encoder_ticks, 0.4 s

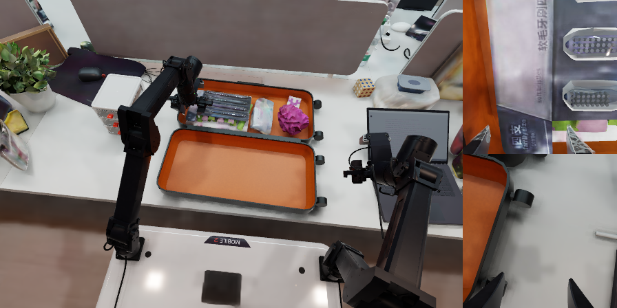R joints -24 59 59 -59 -19 -28, 251 -353 187, 55 10 -83, 16 -99 -1, 48. L joints -13 139 137 -77 -3 -8, 499 200 70, 13 -1 -99, -7 -100 0, 51. Camera -139 -3 842, 52 4 -85, 10 -99 2
1777,2715,2720,1375,1830,1729,48,1897,3632,3605,1168,2018,1953,51

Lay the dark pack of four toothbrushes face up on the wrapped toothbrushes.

1777,2715,2720,1375,1830,1729,49,1902,3401,3370,1232,2006,1951,60
